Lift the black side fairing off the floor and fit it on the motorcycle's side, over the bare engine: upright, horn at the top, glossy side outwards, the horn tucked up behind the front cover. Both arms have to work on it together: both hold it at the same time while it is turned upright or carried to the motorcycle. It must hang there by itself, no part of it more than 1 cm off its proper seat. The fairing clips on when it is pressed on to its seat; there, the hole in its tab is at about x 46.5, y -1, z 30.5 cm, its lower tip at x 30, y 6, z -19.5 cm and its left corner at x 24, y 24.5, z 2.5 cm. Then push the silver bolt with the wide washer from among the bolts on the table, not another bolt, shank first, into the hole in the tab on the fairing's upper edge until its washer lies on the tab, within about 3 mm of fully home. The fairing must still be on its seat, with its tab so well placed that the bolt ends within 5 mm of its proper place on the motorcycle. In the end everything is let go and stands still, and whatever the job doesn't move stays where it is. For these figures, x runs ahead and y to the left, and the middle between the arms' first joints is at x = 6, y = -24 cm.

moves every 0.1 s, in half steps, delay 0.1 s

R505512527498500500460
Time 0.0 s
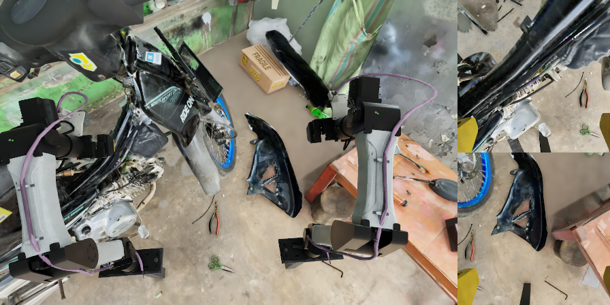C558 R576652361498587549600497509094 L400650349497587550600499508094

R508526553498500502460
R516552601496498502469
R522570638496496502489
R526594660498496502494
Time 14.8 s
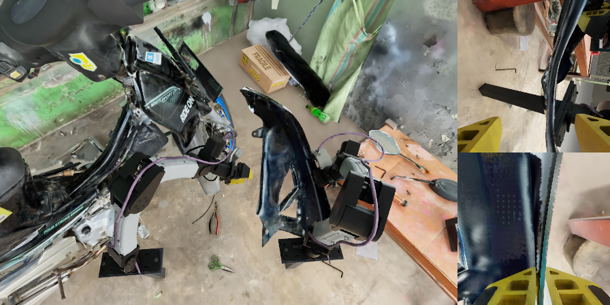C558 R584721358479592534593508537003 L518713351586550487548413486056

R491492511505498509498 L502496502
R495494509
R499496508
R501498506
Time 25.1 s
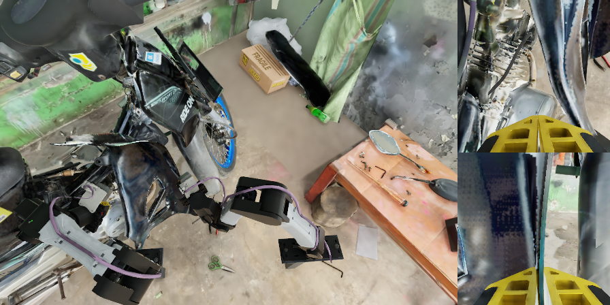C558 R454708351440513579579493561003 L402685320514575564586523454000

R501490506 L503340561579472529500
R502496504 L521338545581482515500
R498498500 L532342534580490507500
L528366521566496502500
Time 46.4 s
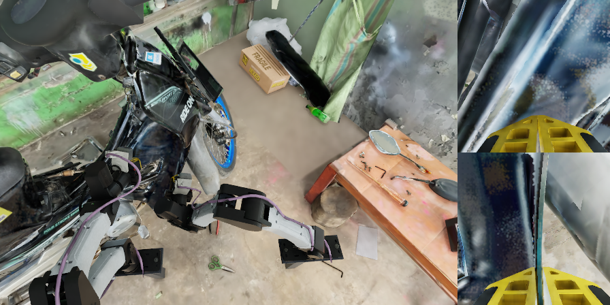C558 R449715357484517597592537509003 L417688361518540590598499480000

R500500500500500500498 L500500500500500500500
L500500500500500500500
R500500500 L500500498
R502500498 L502502498
R502500496 L502500496
R502500496 L501502494
R502500496 L501502492
R502500496 L501502492
R502500496 L499500488
R503500494 L500496484
R503498490 L498492480
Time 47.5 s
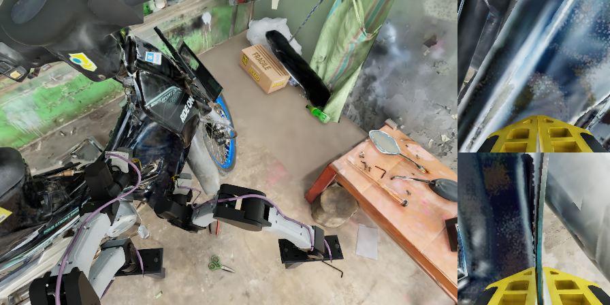C558 R449715357484517597592537509003 L417689361518541589598499481000

R503498488 L501492478
R503498488 L502496482
R503498488 L506502487
R503498488 L507504491
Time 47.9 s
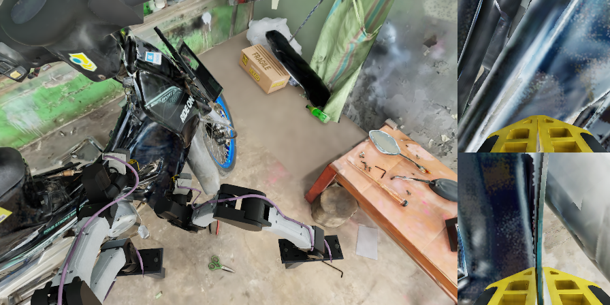C558 R449715357484517597592537509003 L416687359517540590598499482000

R503498488 L507502493
R503498488 L507500493
R505498493 L507500493
R507498495 L505500495
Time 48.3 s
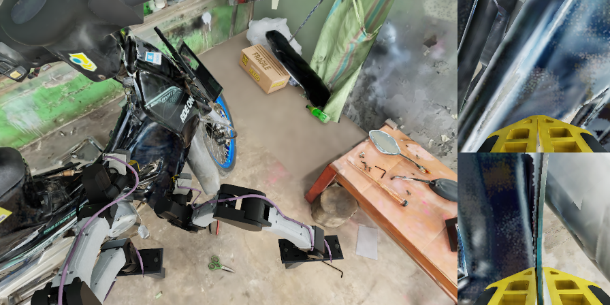C558 R449715357484517597592537509003 L416687358517541589598499482000

R507498495 L504500496
R507500495
R507500495
R506500497
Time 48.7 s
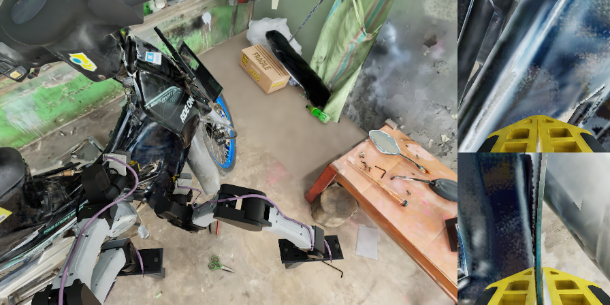C558 R449715357484517597592538509003 L417687358518541589598499480000

R506500497
R506500497
R506500497500502498528 L500498498
R507500495500502498528 L500498498
R507504495501500490519 L498498496
R509532493499498474500 L499498494
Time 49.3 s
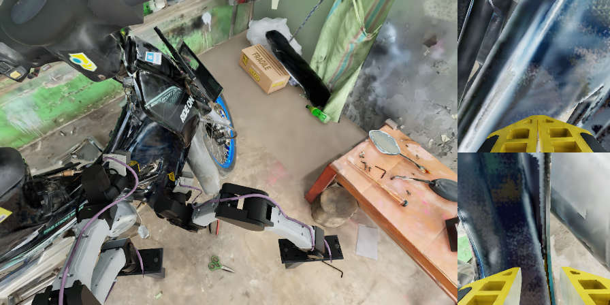C558 R449708357484513598586551507029 L417687357519541589598499480000

R509550477498496468500 L497498492
R511548461496494467500 L495496489
R516540433497494471500 L494494483
R522526416497496475500 L492494479
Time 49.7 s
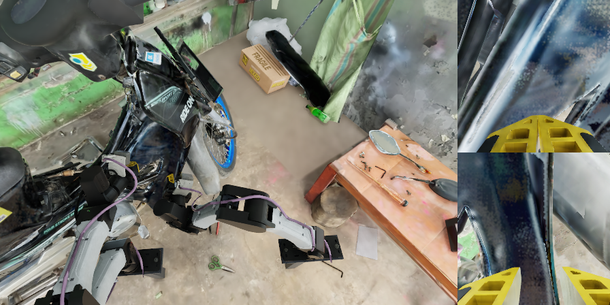C558 R449710353483514597588547509029 L417686356519541590598499480000

R534532417494494463500 L493488475
R543542428492492449500 L493486473496500496500
R567572458487488420500 L498480486491504487500
R591604480484486397500 L502470498490506481500
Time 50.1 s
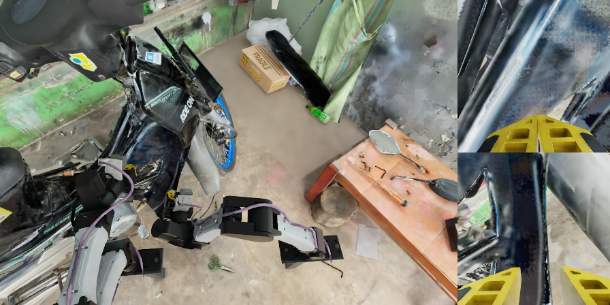C558 R451712339479519596592537513029 L415685352518540590598498481000

R621612512475490382500 L505454511491506477500
R641606533468494375500 L507456513489506473500
R669580566458504378500 L505456511488506468500
R693560589449514383500 L505456511488504468500
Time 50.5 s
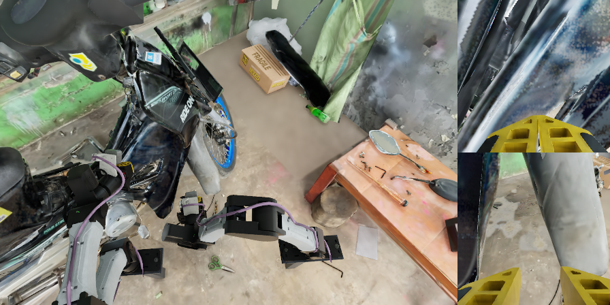C558 R465725340488536592599495515029 L415680353524543587597488479000

R708542599439526398500 L505456511488504466500
R712532595432532409500 L505456511488506466500
R711524587424540427500 L501456510488504466500
R704512580420544444500 L501454510488504466500
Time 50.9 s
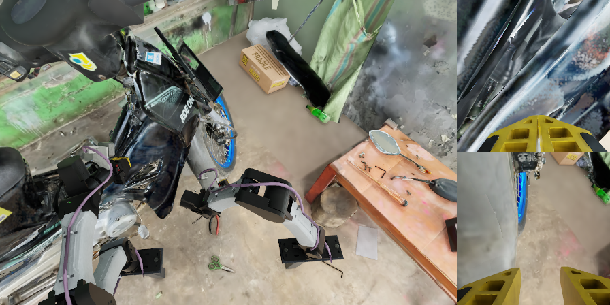C558 R494728359522556580592460503029 L415675355532544584594474478000

R697500575419550466500 L503454508488504466500
R693492569419554483500 L503452506490504467500
R690486562421554501492 L501452508490504465500
R685482556426554515492 L499454508488504464500
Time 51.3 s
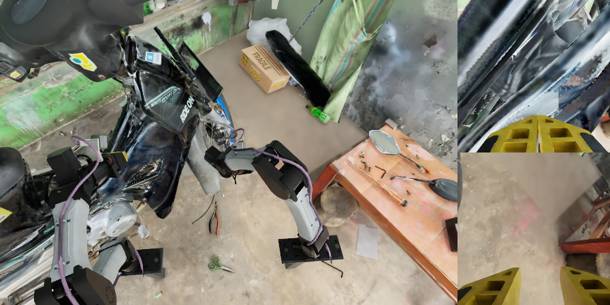C558 R523727379548573548587452486028 L414669357539543581589459479000

R680480543432550528495 L497454510488504464500
R675480537437548539500 L497452508488504464500
R670482524446542546500 L497452508490504465500
R665486515454536553500 L495452505490504465500
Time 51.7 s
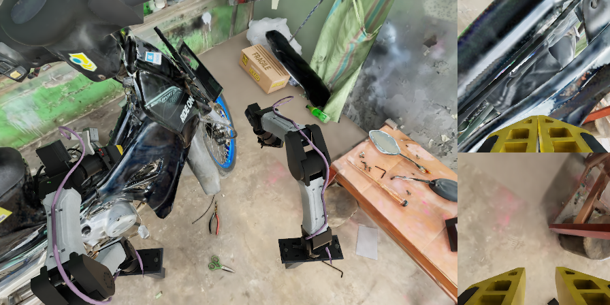C558 R554717397543588519586466462022 L413663359546541579582446480000

R664490495461532556500 L493452505490504465500
R658490488467528559500 L493452507488504464500
R656488474477526558500 L491452507488504464500
R653488466483524558500 L491454505488504462500
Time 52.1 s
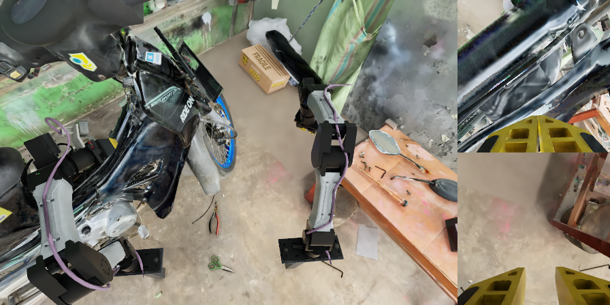C558 R586708406523597509579487440022 L411657360552537577573434482000

R649492445489522557500 L489454505490504463500
R649494435495522558500 L489454505490504463500
R643502416499522558500 L487452505490504463500
R639506410503522557500 L485450504490504463500
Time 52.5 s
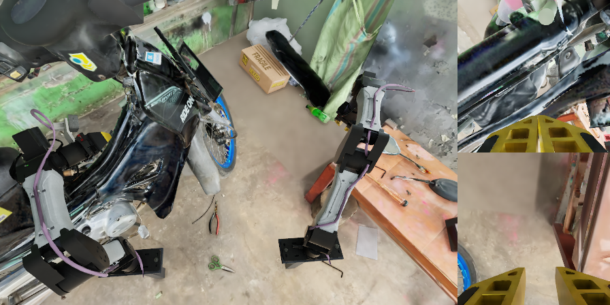C558 R619700402505599514565507425022 L408652362558532575562423484000

R607530412502518555500 L486454502490504463500
R578550419500512552500 L486456502492504465500
R521588442488502549500 L490464501492504469500
R477614469481492546500 L490466501493504471500
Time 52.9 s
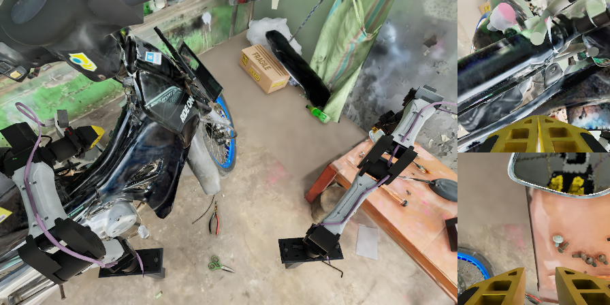C558 R646699389493597521548522415022 L405646363562525574551415487000

R455610489479488540500 L494472499495504477500
R455592491482488532500 L494476499496502481500
R463556488487490525500 L496482500496502485500
R470532484491492521500 L498486500497502488500
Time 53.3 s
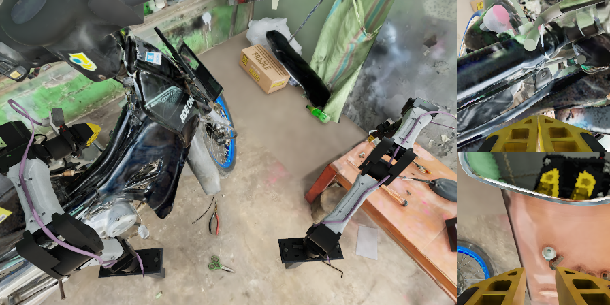C558 R645712389482597515546522414022 L404643363564522573544411488000

R472528483492492519500 L498488502497502490500
R472528483491492521500 L498490502497500492500
R472528483491492521500 L496490502497500492500
R472528483492492519500 L496492502499500494500
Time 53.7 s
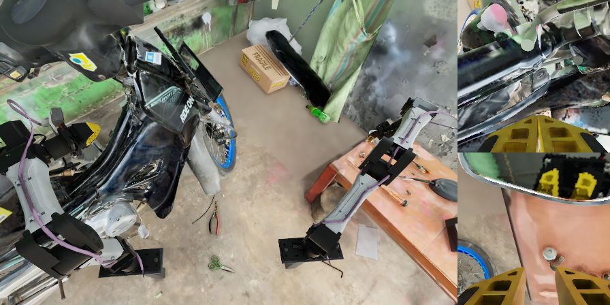C558 R645712389482597515547522414022 L404643363565521573542410488000

R472528481492494519500 L498494500
R478520483492496515500
R486512486495498509500
R493508491495500505500
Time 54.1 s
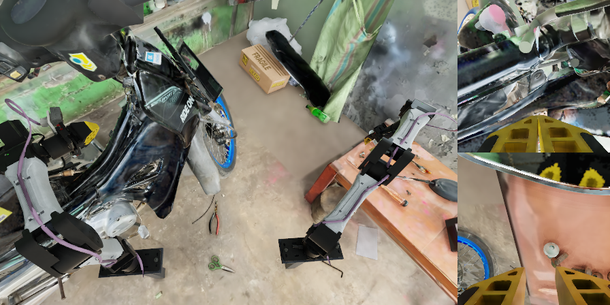C558 R642715388475596512548523415022 L403642363566519573540409489000

hold
hold
R504498502
R504498504
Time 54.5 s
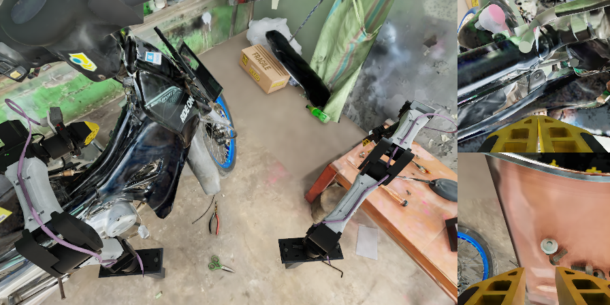C558 R640716387472596510548523415022 L403642363566519573539409489000

R504498504
R505496505
R506498503
hold
hold
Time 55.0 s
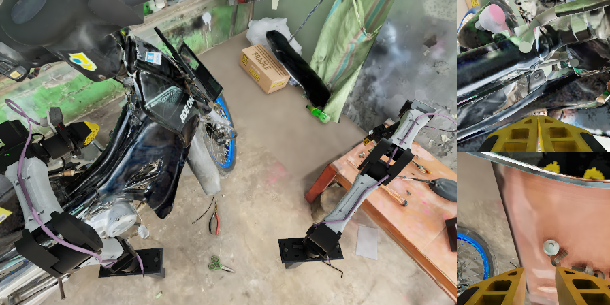C558 R641715388473596511548523415022 L403642363566519573539409489000

hold
R500510496
R500518496
R500522496498502500500
R506514501
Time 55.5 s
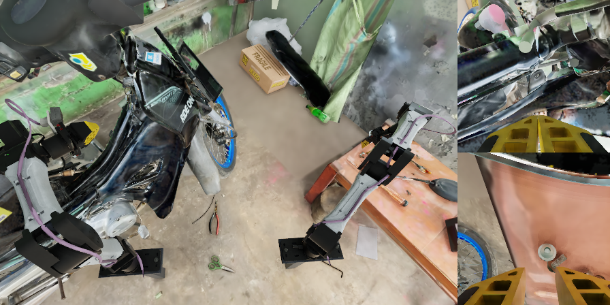C558 R640719386471595509547522415022 L403642363566519573539409489000

R509500505504502496500
R509498505
R508498503502502496500
R506502501
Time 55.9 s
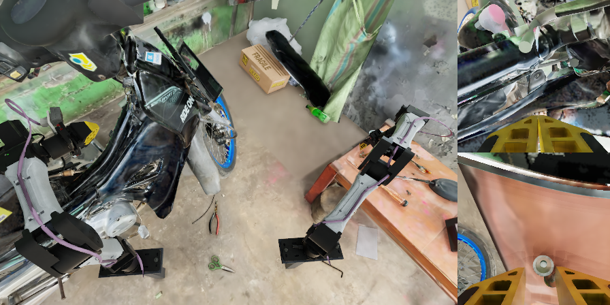C558 R640722386470595508547522415022 L403642363566519573539409489000

R506500501
R506502501500502498500
R506502501
R506504501
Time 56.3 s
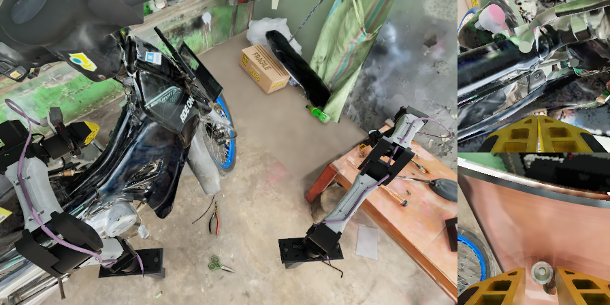C558 R640723386470595508547522414022 L403642363566519573539409489000

R506506501
R504506498
R504504498
R504502498
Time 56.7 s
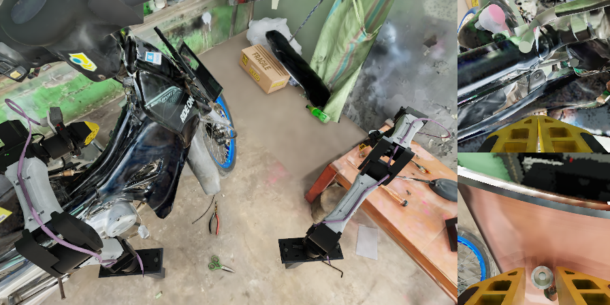C558 R640724387471595509547522414022 L403642363566519573539409489000

hold
R504500498
R504500498
R504500498
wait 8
R502498498
R502496500
R500496500500500500478
R502496500500500500478
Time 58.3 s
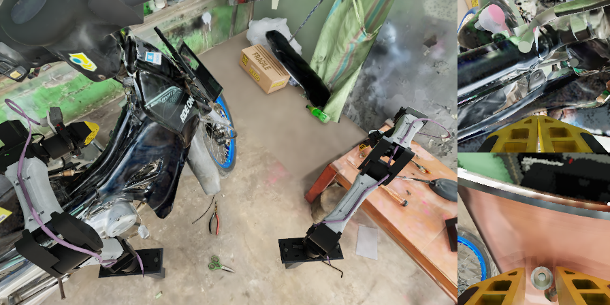C558 R640724386471595509546522414018 L403642363566519573540409488000

R500496500500500502486
R498496500500500502486
R498494502500500502486
R496496502
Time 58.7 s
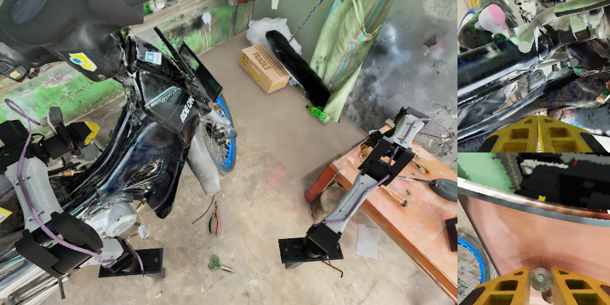C558 R641724386472596509546522414015 L403642363566519573540409488000

R496492500
R492490497
R492478497500498502490
R494466499502498500490
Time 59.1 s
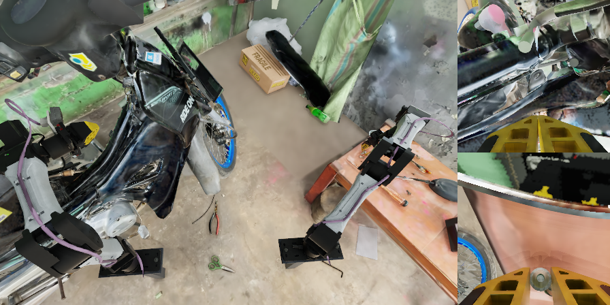C558 R641722387472596509546522414015 L403642363566519573540409488000

R494454499506498497490
R496442500509498495490
R494448499509498495490
R498446504511498493490
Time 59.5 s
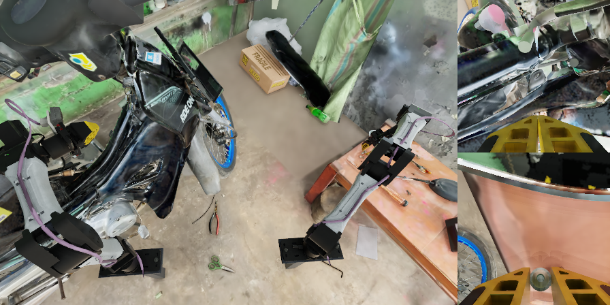C558 R641720386472596509546522414015 L403642363566519573540409488000

R498452504509498495490
R499460506509498495490
R499466506509498495490
R499466506509498495490
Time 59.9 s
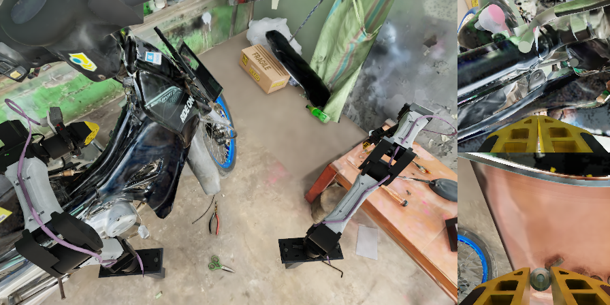C558 R641718386473596510546522414015 L403642363566519573540409488000

R499468506509500495490
R501476506506500497490
R501490506
R500504504
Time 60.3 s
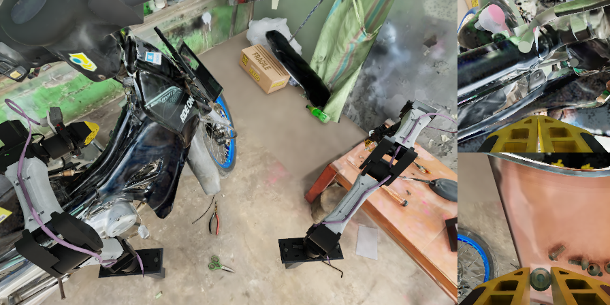C558 R641713386475596512547523415015 L403642363566519573540409488000

R500506504
R500508502
R500508502
R500508502
R500508500
R500508500
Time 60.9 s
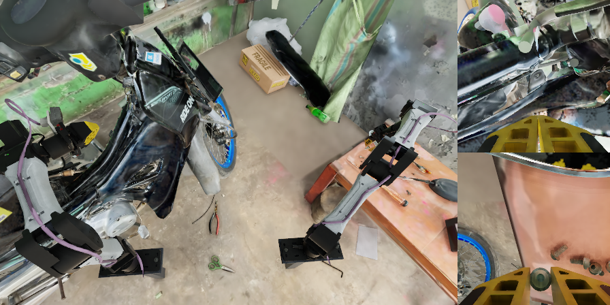C558 R641713387475596513547524415015 L403642363566519573540409488000

R500510498
R500510498
R498510498
R498512498
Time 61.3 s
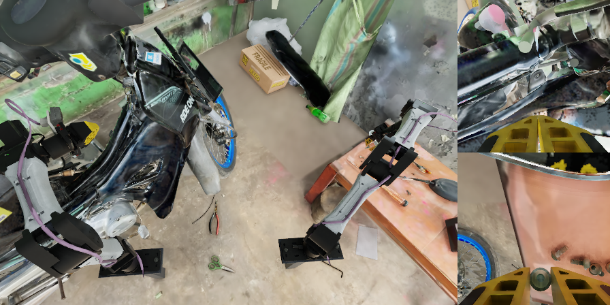C558 R641712387475596514547524415015 L403642363566519573540409488000

R498510498
R498506498
hold
hold
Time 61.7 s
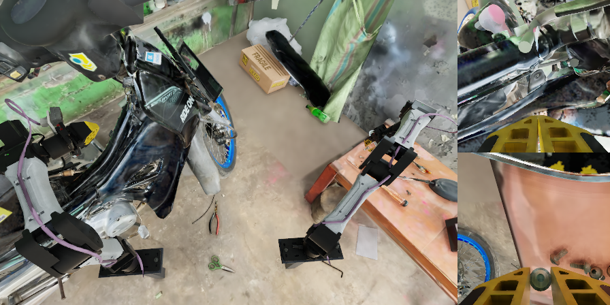C558 R641714387474596513547524415015 L403642363566519573540409488000

hold
R482486516503490492490
R468476533506478487490
R445458556511464477490
R424434578516452466490
R398406595523440454490
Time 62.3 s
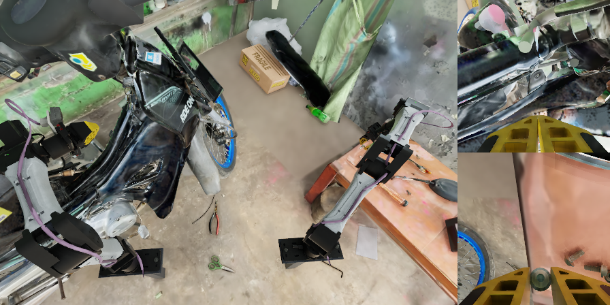C558 R635714391476596511556523420015 L403642363566519573540409488000

R387382604532432447490
R379368601539430444490
R378370594541432444490
R378376580540436448490
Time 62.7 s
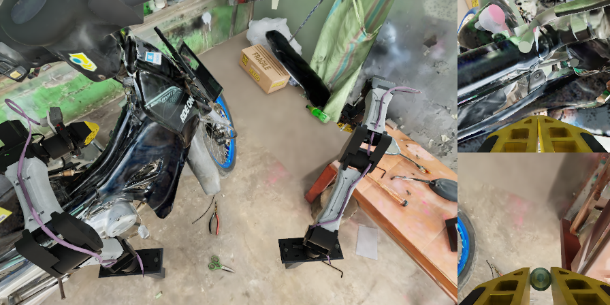C558 R612701406490598516584517449015 L403642363566519573540409488000

R375378572540440448490
R370378559542442453490
R365372549544444453490
R363364534548446455490
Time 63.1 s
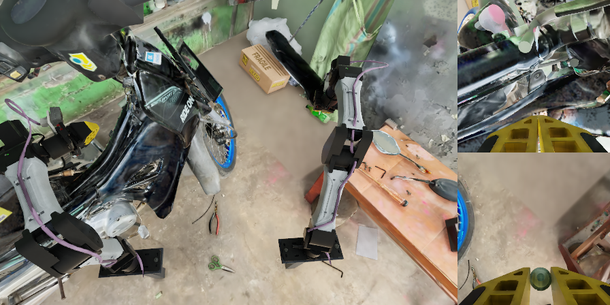C558 R587687416501595530599504485015 L403642363566519573540409488000

R360360526551448458490
R360358512553450462490
R359354504555450464490
R360356490554454468490
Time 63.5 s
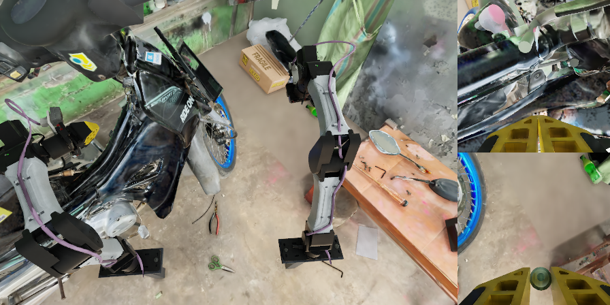C558 R560672418504588548598487517015 L403642363566519573540409488000

R360356478556456470490
R363356464557458474490
R364354456559458477490
R367350448562460483490
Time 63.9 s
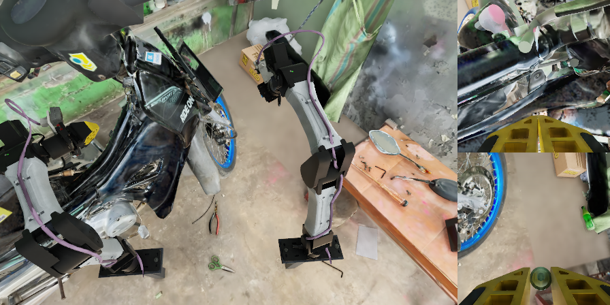C558 R534656412497576565586469540015 L403642363566519573540409488000

R370350442564462487490
R371352435563466495490
R371350429564466499490
R374348423564468507490
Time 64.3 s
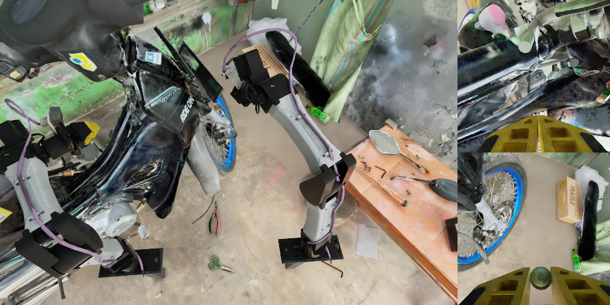C558 R509641400483561578570452553015 L403642363566519573540409488000

R377348417563470513490
R381346412562472521490
R382346406561474527490
R385348400558474535490
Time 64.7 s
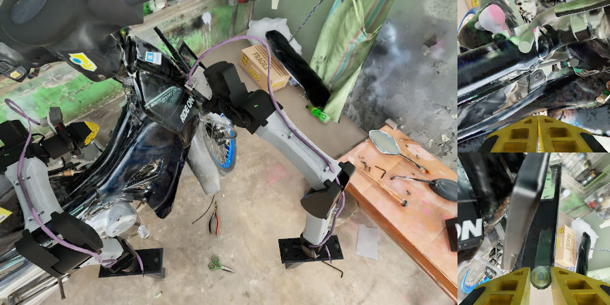C558 R485627385463542583558440556015 L403642363566519573540409488000

R387348396556476541490
R388354392553478546490
R388358390550480552490
R375390395544484555490
